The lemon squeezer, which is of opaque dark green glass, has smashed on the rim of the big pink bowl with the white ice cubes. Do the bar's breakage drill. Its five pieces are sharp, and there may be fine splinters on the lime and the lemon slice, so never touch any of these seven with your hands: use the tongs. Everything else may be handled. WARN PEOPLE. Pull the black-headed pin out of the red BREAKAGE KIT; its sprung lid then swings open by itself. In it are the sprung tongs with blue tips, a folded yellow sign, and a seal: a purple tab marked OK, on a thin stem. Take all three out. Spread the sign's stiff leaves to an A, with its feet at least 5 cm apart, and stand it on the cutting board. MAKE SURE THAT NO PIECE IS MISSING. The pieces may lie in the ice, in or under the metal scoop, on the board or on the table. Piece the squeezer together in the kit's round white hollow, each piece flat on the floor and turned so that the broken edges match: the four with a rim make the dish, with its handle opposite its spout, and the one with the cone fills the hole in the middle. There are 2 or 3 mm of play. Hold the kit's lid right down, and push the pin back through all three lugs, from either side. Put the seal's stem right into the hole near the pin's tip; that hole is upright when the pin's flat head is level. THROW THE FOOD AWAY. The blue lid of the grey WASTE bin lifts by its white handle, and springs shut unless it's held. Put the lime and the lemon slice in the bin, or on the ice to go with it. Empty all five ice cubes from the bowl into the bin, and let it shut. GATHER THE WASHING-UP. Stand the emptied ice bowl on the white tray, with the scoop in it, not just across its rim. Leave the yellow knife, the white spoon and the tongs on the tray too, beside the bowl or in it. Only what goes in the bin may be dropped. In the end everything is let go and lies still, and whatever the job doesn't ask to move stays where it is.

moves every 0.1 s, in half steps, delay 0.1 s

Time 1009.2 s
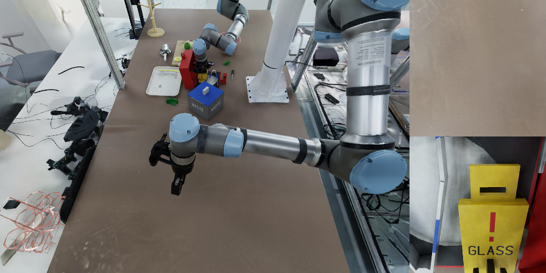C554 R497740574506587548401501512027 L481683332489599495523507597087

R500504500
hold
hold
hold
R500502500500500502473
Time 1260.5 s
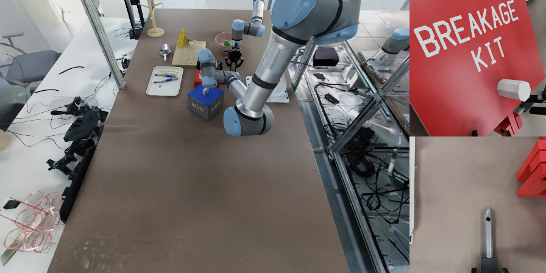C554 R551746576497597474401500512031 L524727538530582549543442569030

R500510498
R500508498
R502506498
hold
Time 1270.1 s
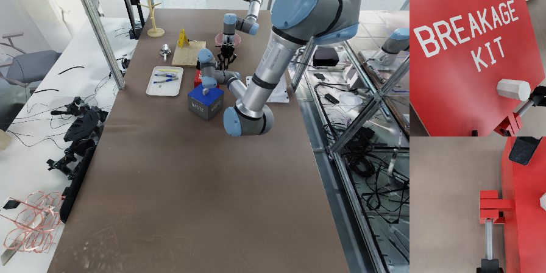C554 R536734570497596473401500511020 L524727538530582549543442569029

R500500494
R500500492
R500500492
R500502494
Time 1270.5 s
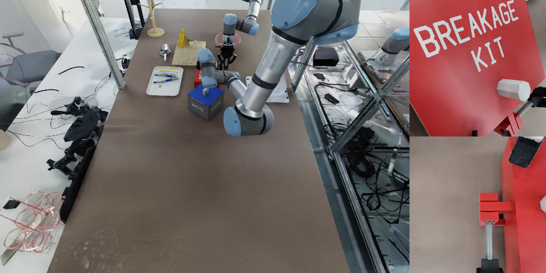C554 R536734569497596473401500511020 L524727538530582549543442569029

R500502496
hold
hold
hold
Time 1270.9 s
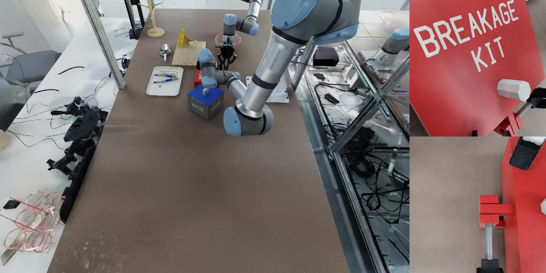C554 R536734568497596473401500511020 L524727538530582549543442569029

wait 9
R498500492
R498500484
R498500484
R497500480
R497500480
R497500480
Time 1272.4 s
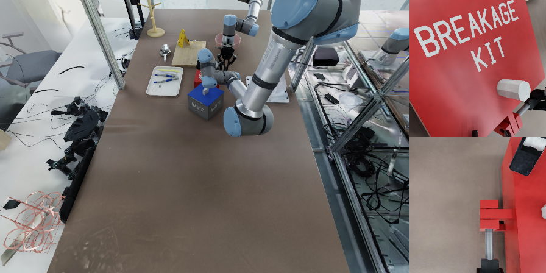C554 R536734566497596473401500511020 L524727538530582549543442569029

R497500480
R497500480
R497500480
R497500482
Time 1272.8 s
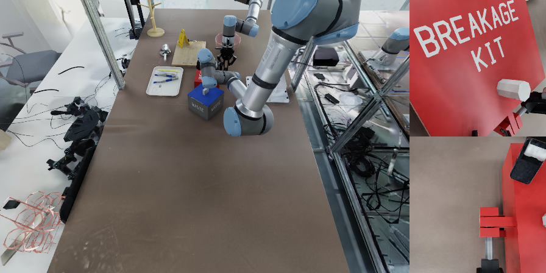C554 R536734564497596473401500511020 L524727538530582549543442569029

R500500484
R500500486
R500500486
R500500488
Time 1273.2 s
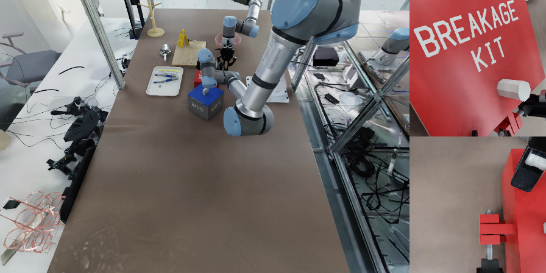C554 R536734562497596474401500511020 L524727538530582549543442569029

R498500488
R498500490
R498500490
R500500492
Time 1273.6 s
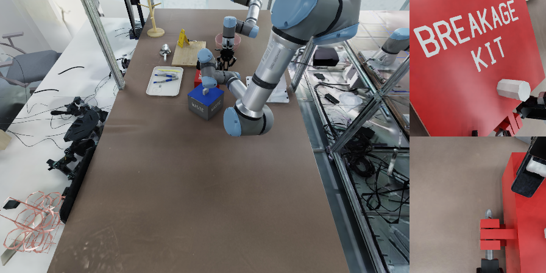C554 R536734561497596474401500511020 L524727538530582549543442569029

R500500492
R500500492
R500500492
R498500492
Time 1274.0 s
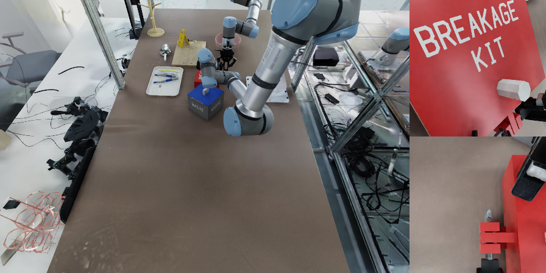C554 R535734560497596474401500511020 L524727538530582549543442569029

R498500490
R498500490
R500500492
R500500494
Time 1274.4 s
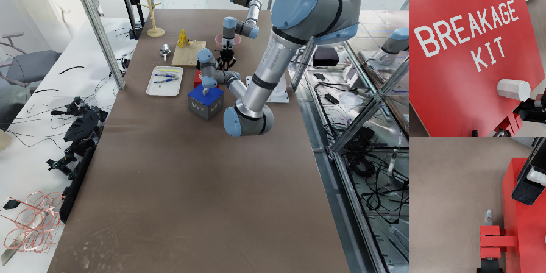C554 R535734559497596474401500511020 L524727538530582549543442569029

hold
hold
hold
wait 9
R500500500500500500514
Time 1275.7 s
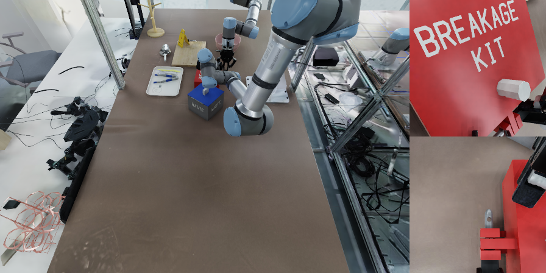C554 R535734558497596474401500511020 L524727538530582549543442569029

R500500500500500500508
R500500500500500500508
R500500500500500500508
hold
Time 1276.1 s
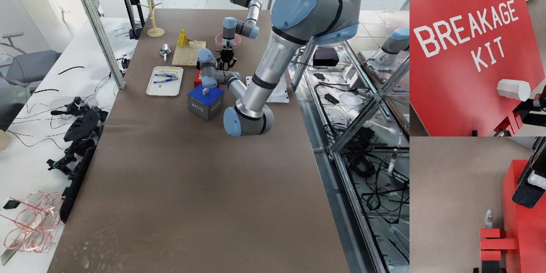C554 R535734558497596474401500511027 L524727538530582549543442569029

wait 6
R500488500 L498490498
R500476500 L498478498
R500464500 L498466498
R498464500 L498464498
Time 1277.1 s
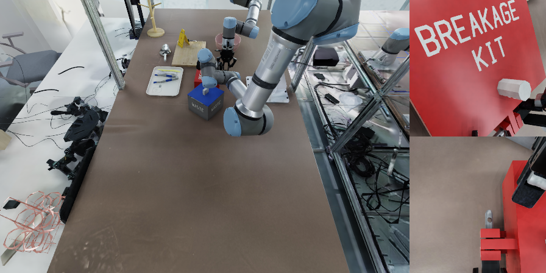C554 R535733558497596474401500511028 L524726538530582549543443570030

R498460500 L498458500
R498458500 L498456500
R498458500 L498456500
R498466500 L498464500
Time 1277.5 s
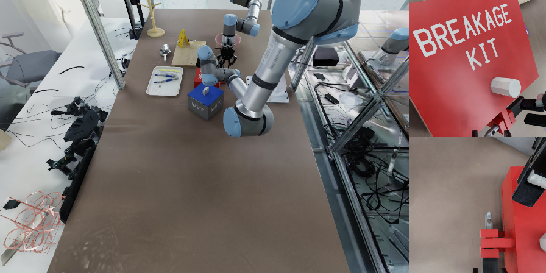C554 R535729558497596474401500512028 L524722537530582549543443570030

R498476500 L500474502
R498484500 L500484502
R498490500 L500490502
R498494498 L498492500
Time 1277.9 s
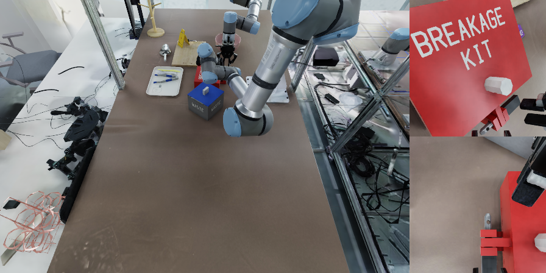C554 R535726558497596474401500512028 L524719538530582549543443570030

L498494500
L498494500
L498494500
L498494500
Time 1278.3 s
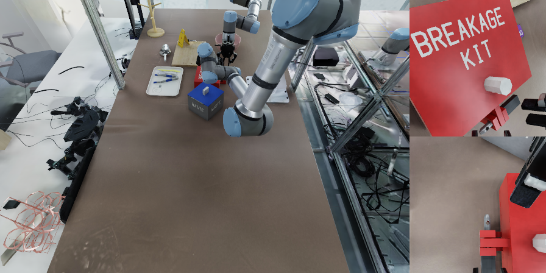C554 R535725558497596474401500511028 L524719537530582549543443570030

L498494502
R500504500 L498496502
R500504500
hold
hold
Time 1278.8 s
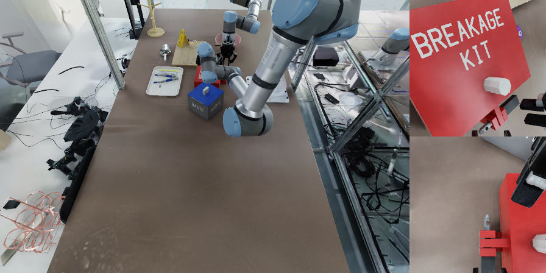C554 R535725558497596474401500511028 L523719537530582549543443570030

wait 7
R500500504500504502500
R498502514502512504500
R495504528502526506500
R491504546504542510500
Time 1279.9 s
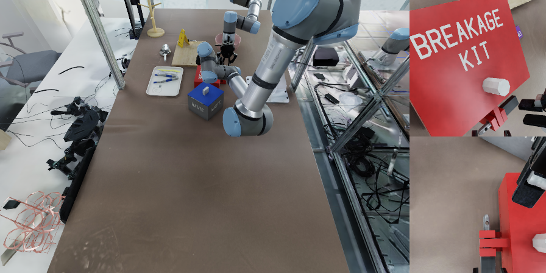C554 R535725558496596474401500513028 L523718538530582549543443570030

R486502560504556514500
R482496573503568520500
R478490581501576522500
R477484583499578524500
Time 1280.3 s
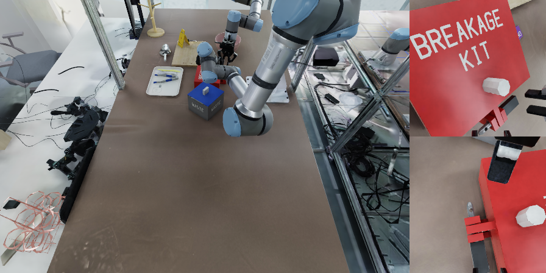C554 R534726565486596477406494534028 L523718538530582549543443570030

R476478581495576526500
R476472575493570524500
R480472563493558522500
R483476549493544518500
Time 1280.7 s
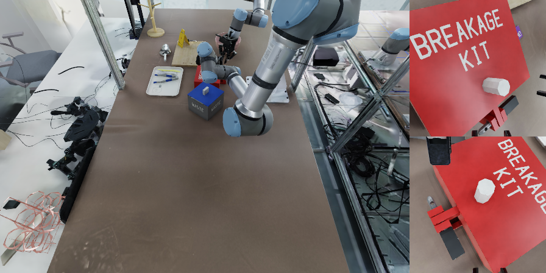C554 R531723574470594483422486561028 L523718538530582549543442570030

R489484532494528512500
R495490520496516506500
R496494510498508504500
R498498506
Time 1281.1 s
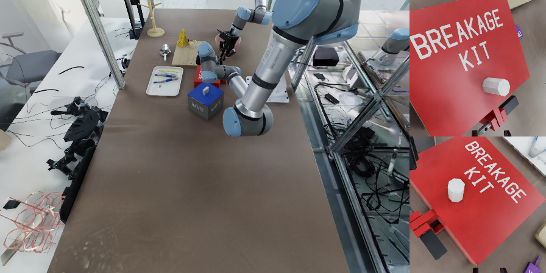C554 R529721579462591486433483572028 L523718538530582549543442570030

hold
R498504504500504502500
R494514512496512504500
R489528522492524510500
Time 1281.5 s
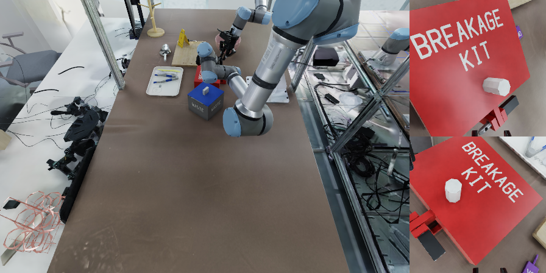C554 R529721579461591486434483573028 L523718538530582549543443570030

R483544539488538516500
R478556553483550523500
R476564567477558527500
R476564577471562531500
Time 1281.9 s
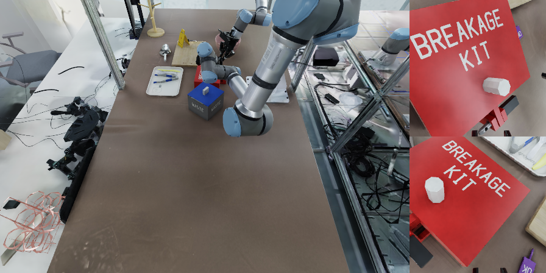C554 R527725583454588488446483582028 L523718538530582549543443570030

R479560583467564535500
R481554585463560535500
R484544581463554533500
R488534572467544529500
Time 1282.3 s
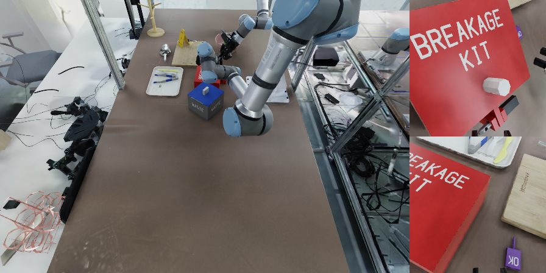C554 R525733592440579491471489595028 L523718538530582549543443570030

R492522556475532521500
R495514538482522515500
R497508524490512508500
R498504514494506504500
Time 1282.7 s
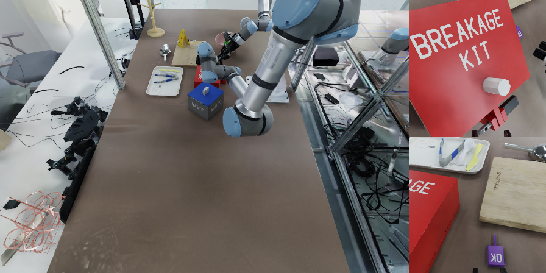C554 R524736598431572492487498599028 L523718538530582549543443570030

R500504508
R500502506
R500502504
R500502504
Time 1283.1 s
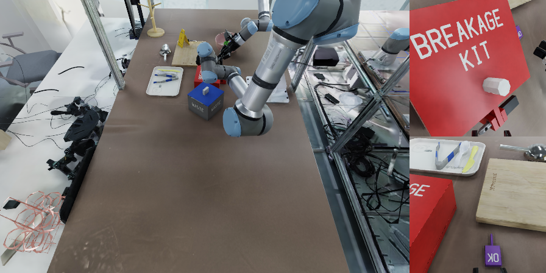C554 R524736599430571492489500599028 L523718538530582549543443570030

R500502504
R500502504
R498502504
hold
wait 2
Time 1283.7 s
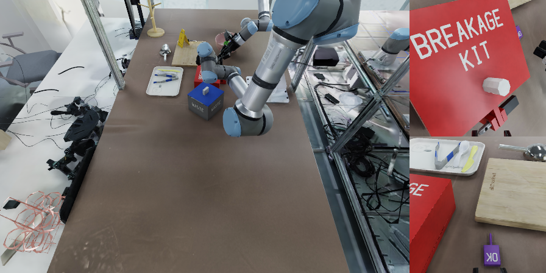C554 R524736600430571492489500599028 L523718538530582549543443570030

hold
L500500500498502502500
L494500500498504506500
L488500500494508514500
L480500501493514522500
L474498501489520532500
L466496495483528541500
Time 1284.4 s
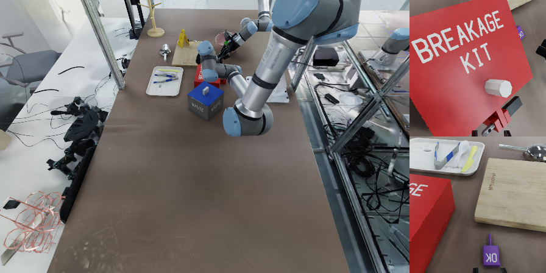C554 R523736600430571492489500599028 L522719537527584547548446570030

L462492485477534547500
L457488471472542551500
L455480457466550553500
L456472439460558553500
